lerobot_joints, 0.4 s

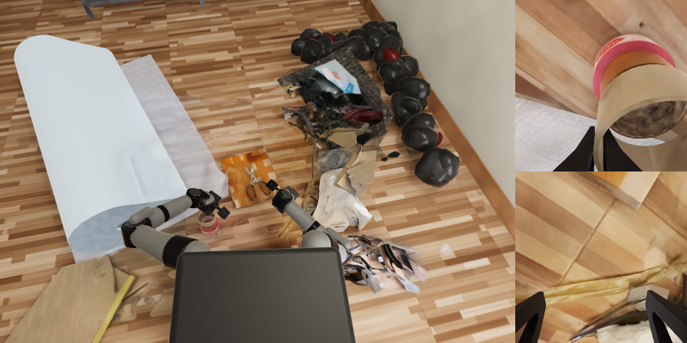R joints -10 32 -36 -119 -27 87 -45, 424 -147 144, 21 1 -98, 70 -70 14, 74. L joints -50 50 -77 -93 -28 2 -56, 396 199 138, -1 0 -100, -78 63 1, 6. Camera -121 2 1422, 49 -2 -87, -3 -100 1
{"right_j1.pos": -9.5, "right_j2.pos": 31.9, "right_j3.pos": -36.3, "right_j4.pos": -118.9, "right_j5.pos": -26.9, "right_j6.pos": 87.3, "right_j7.pos": -45.1, "right_grip.pos": 82, "left_j1.pos": -50.2, "left_j2.pos": 49.6, "left_j3.pos": -77.2, "left_j4.pos": -92.7, "left_j5.pos": -28.3, "left_j6.pos": 1.6, "left_j7.pos": -56.0, "left_grip.pos": 6}

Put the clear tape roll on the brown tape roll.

{"right_j1.pos": -9.5, "right_j2.pos": 31.9, "right_j3.pos": -36.3, "right_j4.pos": -118.9, "right_j5.pos": -26.9, "right_j6.pos": 87.3, "right_j7.pos": -45.1, "right_grip.pos": 83, "left_j1.pos": -49.5, "left_j2.pos": 49.1, "left_j3.pos": -76.9, "left_j4.pos": -91.3, "left_j5.pos": -29.2, "left_j6.pos": 0.5, "left_j7.pos": -55.4, "left_grip.pos": 0}
